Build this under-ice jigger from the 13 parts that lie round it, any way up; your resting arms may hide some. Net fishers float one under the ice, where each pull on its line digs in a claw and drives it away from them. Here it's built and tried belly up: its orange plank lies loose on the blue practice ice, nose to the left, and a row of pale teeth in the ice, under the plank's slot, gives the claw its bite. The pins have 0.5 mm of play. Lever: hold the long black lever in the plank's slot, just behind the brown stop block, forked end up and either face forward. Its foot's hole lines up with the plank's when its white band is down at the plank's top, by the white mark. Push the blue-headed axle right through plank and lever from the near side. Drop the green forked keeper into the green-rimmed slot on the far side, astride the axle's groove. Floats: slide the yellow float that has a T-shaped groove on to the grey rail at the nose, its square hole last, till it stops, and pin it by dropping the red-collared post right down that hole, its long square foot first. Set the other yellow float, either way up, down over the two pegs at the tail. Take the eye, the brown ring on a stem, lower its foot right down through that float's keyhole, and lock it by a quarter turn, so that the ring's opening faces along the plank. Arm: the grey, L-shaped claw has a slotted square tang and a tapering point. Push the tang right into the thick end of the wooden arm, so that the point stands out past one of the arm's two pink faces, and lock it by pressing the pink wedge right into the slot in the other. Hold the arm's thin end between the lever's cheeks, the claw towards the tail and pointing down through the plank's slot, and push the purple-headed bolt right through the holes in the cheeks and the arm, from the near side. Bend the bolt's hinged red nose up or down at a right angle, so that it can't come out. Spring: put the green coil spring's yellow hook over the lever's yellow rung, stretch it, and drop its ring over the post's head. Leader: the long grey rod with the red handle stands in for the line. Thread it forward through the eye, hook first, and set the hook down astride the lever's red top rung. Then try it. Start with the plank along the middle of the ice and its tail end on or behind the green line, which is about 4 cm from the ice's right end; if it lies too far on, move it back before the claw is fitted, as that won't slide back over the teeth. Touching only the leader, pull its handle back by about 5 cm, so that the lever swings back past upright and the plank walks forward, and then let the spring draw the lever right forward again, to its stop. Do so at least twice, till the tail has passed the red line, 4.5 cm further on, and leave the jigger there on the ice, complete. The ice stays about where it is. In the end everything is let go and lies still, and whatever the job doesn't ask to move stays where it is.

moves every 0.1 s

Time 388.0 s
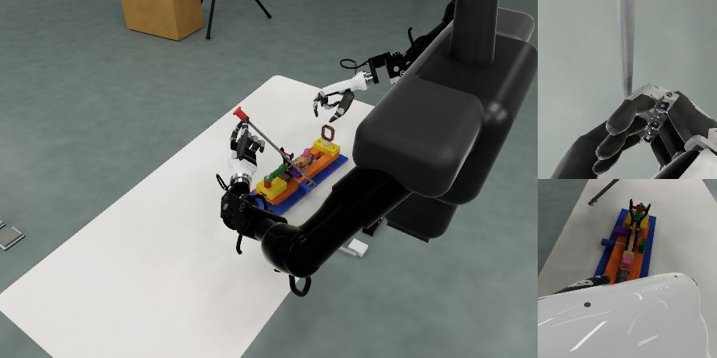C541 R535670518455559433412484544037e630598540 L482642474503418557470554579017e508643368

R452478466519475510500e458499505
R450475463522473511500e453494502
R451473460525472512500e450488499
R452471459529472513500e447482494
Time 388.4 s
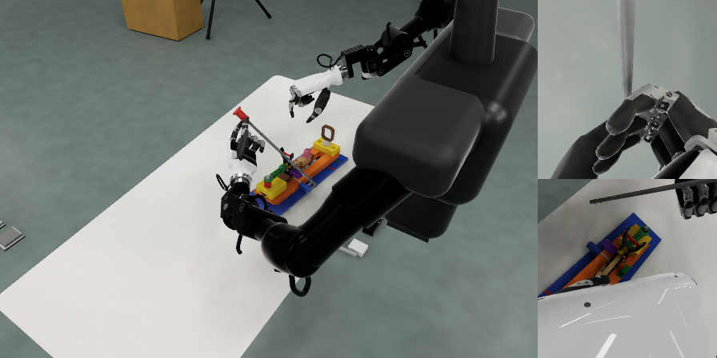C541 R517661503470575442408462498037e611595540 L482642474503418557470554579017e508643368

R454469458531471514500e447476489
R456468459533471514500e449470483
R460468462535473515500e453466477
R464467464535475516500e458464473
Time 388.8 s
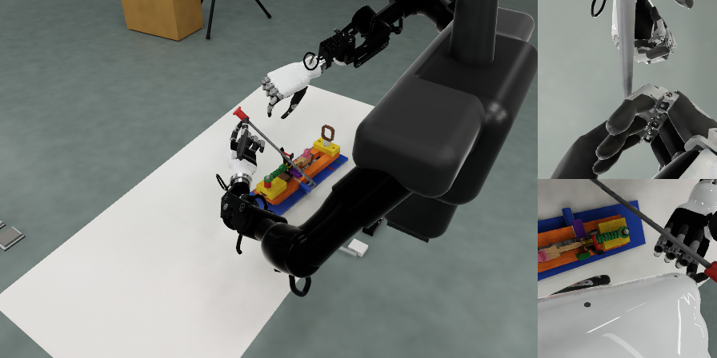C541 R500649488470591472428459443037e592583533 L482642474503418557470554579017e508643368

R468468467534477515500e465464469
R471469471533479514500e470465467
R474470475531481514500e477468467
R479473479527484513500e483472469
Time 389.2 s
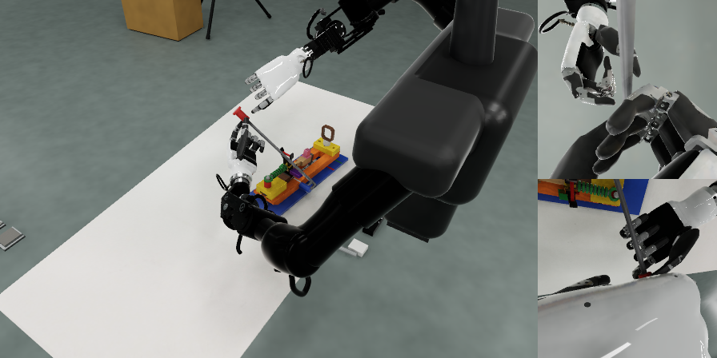C541 R489637478455589503457481412037e581570521 L482642474503418557470554579017e508643368

R484478483522488510500e488477473
R488483487516492507500e492484479
R492490493509495505500e495491487
R496496497504498502500e498496494
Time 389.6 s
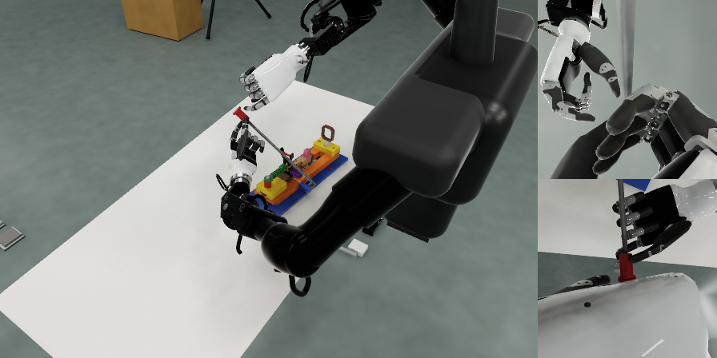C541 R485632474446583515468496405037e578564513 L482642474503418557470554579017e508643368

R499499499
R499499500
hold
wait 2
R495507501
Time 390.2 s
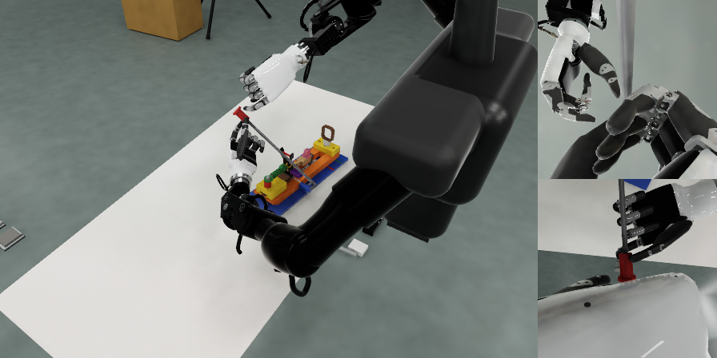C541 R485632474446583515468496405037e577564513 L482642474503418557470554579017e508643368

R492513502501501500500
R494513502
R495511502
R494511503
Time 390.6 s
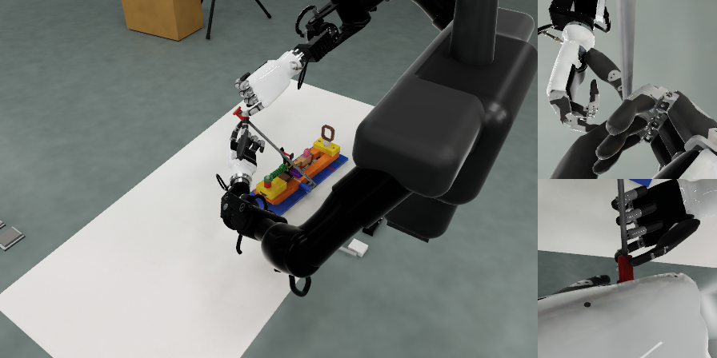C541 R482636475446583516467497406037e575567512 L482642474503418557470554579017e508643368

R495511502
R497508501
R497507501
R497507501
